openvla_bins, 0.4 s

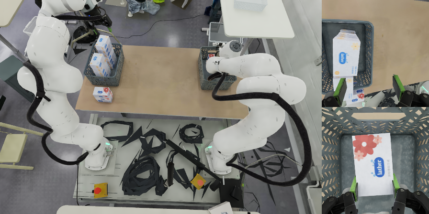R 388 -313 1236, -3 2 100, 100 -5 3, 55. L -345 -456 1033, 20 41 89, 98 -5 -20, 81. Camera 1069, 0 -42 -91

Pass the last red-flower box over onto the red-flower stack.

100 103 45 145 137 105 47 150 141 83 151 146 84 254
